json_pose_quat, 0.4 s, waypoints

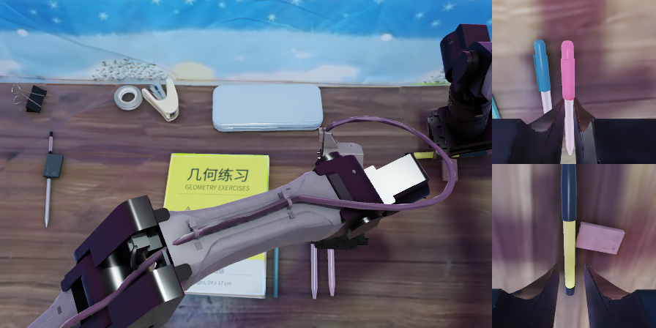R 406 -326 29, 3 -34 -94, -100 -10 0, 25. L 233 -128 35, 28 -7 -96, 0 -100 8, 8. Camera 38 -1 725, 42 2 -91, 6 -100 0
{"right": {"position": [0.406, -0.326, 0.029], "rotation": [0.116, 0.730, -0.662, 0.127], "gripper": 0.025}, "left": {"position": [0.233, -0.128, 0.035], "rotation": [0.037, 0.990, 0.008, 0.139], "gripper": 0.008}}

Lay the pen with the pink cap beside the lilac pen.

{"right": {"position": [0.408, -0.327, 0.018], "rotation": [0.116, 0.728, -0.664, 0.127]}, "left": {"position": [0.232, -0.131, 0.021], "rotation": [0.039, 0.990, 0.007, 0.135], "gripper": 0.000}}
